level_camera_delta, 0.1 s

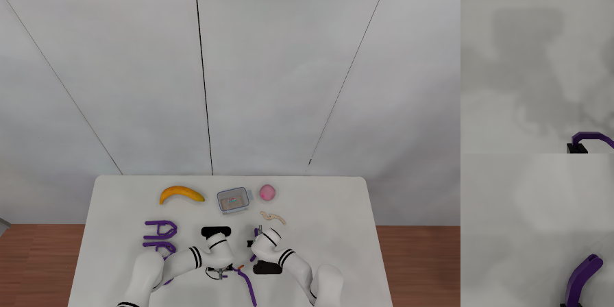R 120 1337 355, -1 97 24, -100 0 -3, 11. L -24 1289 245, -1 100 0, 100 1 1, 6. Camera 1351, 1 87 50, 100 -1 0

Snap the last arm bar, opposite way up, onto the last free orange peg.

R500500500500500500489 L500500500500500500494
